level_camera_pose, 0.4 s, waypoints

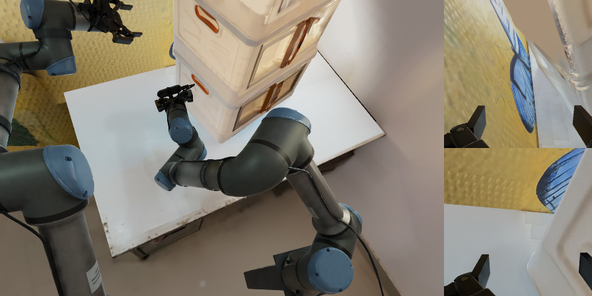R -82 892 713, -17 44 88, 93 -23 30, 87. L -202 632 793, 72 40 56, 39 43 -81, 88. Camera 1002, 12 88 46, 99 -14 0
R480723428483544588593477530087 L449658448572540556539543419088

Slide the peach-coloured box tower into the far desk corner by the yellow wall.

R484722434485544589594477527088
